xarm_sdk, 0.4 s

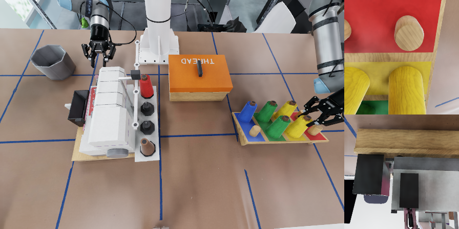R 327 -264 215, 97 1 -26, -2 100 -5, 45. L 597 637 148, 29 -51 -81, 94 -3 35, 49. Camera 801 6 705, -41 7 -91, 6 100 5
right.set_servo_cartesian([327.2, -263.6, 215.1, -169.9, 74.9, -169.2])
right.set_gripper_position(437)
left.set_servo_cartesian([597.0, 637.1, 148.0, 156.9, 28.1, 77.1])
left.set_gripper_position(479)

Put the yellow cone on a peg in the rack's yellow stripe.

right.set_servo_cartesian([327.2, -263.5, 215.1, -169.9, 74.8, -169.2])
right.set_gripper_position(435)
left.set_servo_cartesian([597.7, 636.7, 147.9, 156.8, 28.1, 77.2])
left.set_gripper_position(683)
